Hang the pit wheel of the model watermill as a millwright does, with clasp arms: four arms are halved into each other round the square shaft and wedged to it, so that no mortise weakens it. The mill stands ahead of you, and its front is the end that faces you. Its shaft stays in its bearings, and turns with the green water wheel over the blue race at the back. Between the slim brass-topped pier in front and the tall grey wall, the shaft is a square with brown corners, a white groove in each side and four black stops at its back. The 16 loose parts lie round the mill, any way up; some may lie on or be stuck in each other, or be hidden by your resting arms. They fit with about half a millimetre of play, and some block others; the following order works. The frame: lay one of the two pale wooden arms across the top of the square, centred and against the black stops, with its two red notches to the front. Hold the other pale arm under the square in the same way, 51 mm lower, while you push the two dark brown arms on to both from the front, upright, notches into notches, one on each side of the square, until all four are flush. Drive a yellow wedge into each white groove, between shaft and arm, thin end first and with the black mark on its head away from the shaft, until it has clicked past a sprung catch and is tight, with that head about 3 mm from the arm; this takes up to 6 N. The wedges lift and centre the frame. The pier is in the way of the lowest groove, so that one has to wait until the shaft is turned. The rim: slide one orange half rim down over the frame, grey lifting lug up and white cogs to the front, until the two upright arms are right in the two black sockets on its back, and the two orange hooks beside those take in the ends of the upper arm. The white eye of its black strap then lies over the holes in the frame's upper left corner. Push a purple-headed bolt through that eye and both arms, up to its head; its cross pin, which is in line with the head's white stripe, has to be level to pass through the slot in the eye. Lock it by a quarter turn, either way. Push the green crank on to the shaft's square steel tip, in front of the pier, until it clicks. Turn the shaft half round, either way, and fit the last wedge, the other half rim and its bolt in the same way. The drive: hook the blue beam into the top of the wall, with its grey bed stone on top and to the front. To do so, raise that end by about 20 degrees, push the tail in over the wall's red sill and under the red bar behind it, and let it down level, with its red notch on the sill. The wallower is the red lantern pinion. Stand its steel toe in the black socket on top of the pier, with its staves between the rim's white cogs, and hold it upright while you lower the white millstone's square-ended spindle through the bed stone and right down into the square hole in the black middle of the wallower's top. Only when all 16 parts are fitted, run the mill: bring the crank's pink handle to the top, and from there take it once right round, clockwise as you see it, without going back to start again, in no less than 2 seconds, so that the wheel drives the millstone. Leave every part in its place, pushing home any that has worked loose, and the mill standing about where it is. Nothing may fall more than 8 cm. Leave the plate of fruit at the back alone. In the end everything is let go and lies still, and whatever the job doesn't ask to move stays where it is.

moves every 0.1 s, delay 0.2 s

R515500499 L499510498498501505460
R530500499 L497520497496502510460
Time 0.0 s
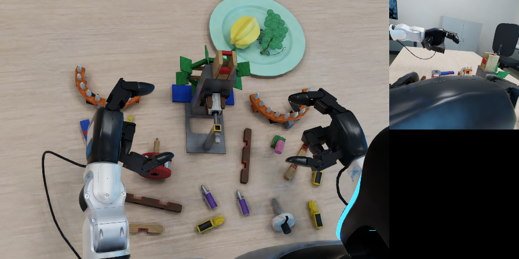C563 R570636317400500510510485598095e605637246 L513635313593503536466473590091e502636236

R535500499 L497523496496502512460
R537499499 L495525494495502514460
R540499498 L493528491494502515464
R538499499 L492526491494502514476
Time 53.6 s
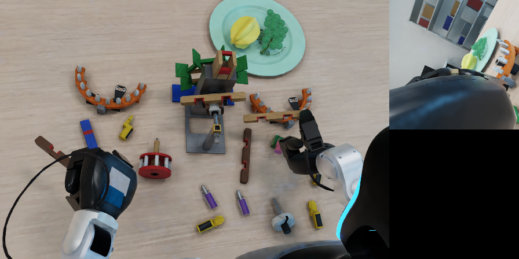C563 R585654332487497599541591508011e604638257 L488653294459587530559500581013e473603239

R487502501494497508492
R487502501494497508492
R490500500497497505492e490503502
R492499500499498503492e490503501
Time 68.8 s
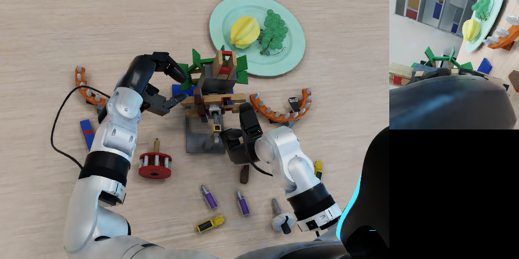C563 R557661336484507598532595499017e584638266 L523648337598521505495498600024e493628269

R500500501500500500508
R500500500500500500507
R500501500500500500506
R500501500500500500505
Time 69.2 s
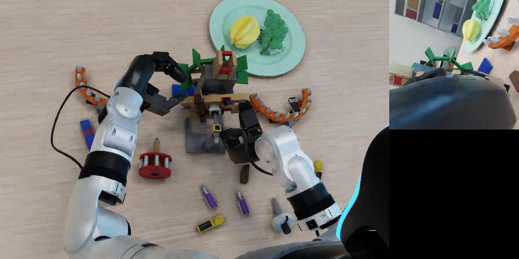C563 R557661336484507598532595499022e584638266 L523648337598521505495498600024e493628269

R500501500500500500505
R502501493500500500505 L493496500506503505488
R504501486500500500505 L487493500512507509488
R508501474 L487494499515509512492
R511500467501500500500 L491496497515509512500
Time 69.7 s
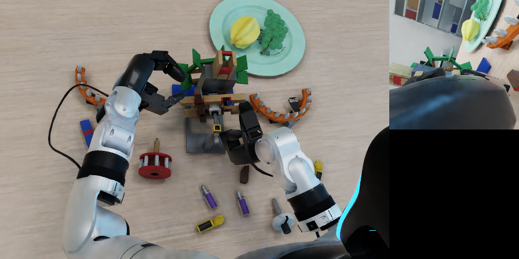C563 R558662334484508598531595498023e585638263 L521646337597524504498492600020e492627268

R509498473 L495499496511507509500
R514496479501503501500 L498500495509506508500
R523499479500506502500 L500502494509506508500
R530502475499508503500 L500503493510506509500
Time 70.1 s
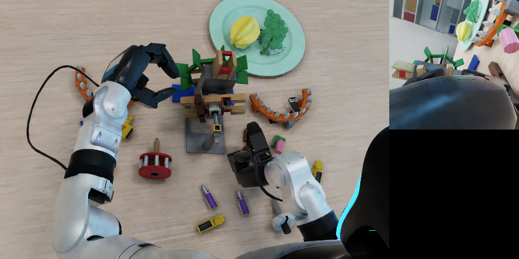C563 R562662324486508599530595497023e589640253 L518644336594535500509477597017e490625268

R522500483500506502500 L500503495507504507500
R524497486500507502500 L501504494506504507500
R531497486500508502500 L502504493507505508500
R539497482499511502500 L504503491509506508500
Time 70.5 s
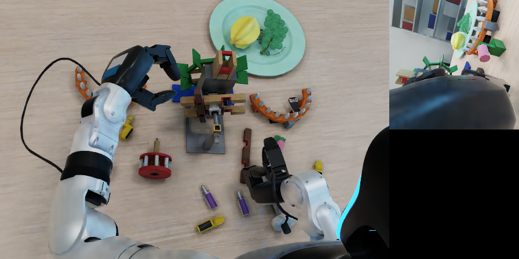C563 R572663317494509599527596492023e593639244 L519644335589545498518468593017e489625267

R529497488500508502500e505496482 L504502493508505506500
R528494487501508500500 L505502492508505506500
R531492484501508498500 L505502491508505508500
R535489480500509498500 L506503490509506509500
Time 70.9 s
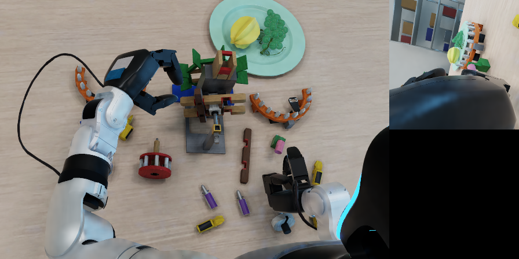C563 R582662313504510599524596489023e596638239 L520644333586551498525461589017e489625266

R527491486500506498500 L506502492507504506500
R525488483500506497500 L506502492508505506500
R527486479500506495500 L507503490509505507500
R531482475501507494500 L508503488510506508500
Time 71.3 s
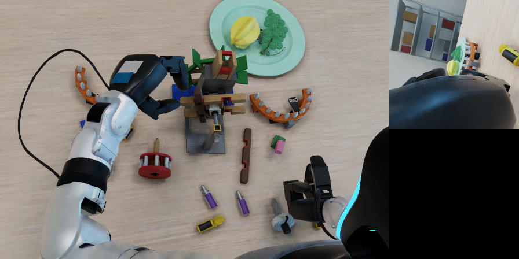C563 R591658309512508599525596489023e598636232 L522643331581558499533456583017e488625265

R523486483501505496500 L506503491507504506500
R512491491501502498500 L508502489509506508500
R505497496 L510502485512508511500
R504500497 L513503482515509513500
